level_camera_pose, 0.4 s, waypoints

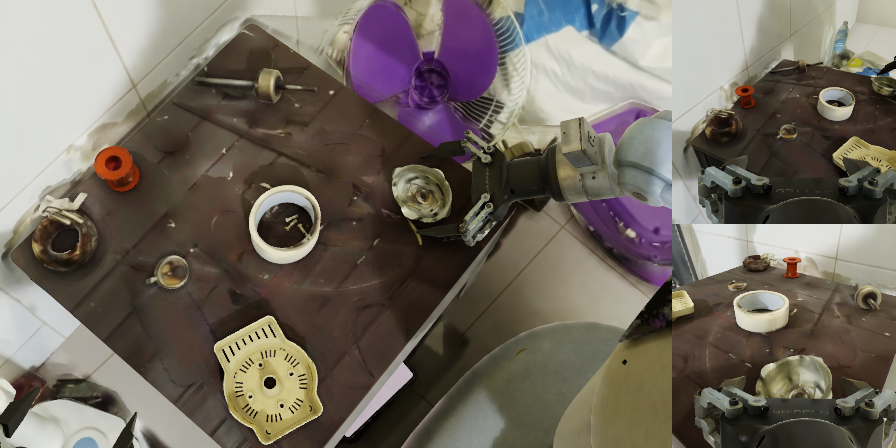R 105 924 405, -86 50 7, 8 0 100, 103. L -250 797 124, 20 57 80, 97 0 -24, 103. Camera 951, 0 93 37, 100 0 0
R526731351414550507508500600103 L438699281520557580597500476103

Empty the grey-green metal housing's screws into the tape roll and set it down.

R526731351414550507508500600099
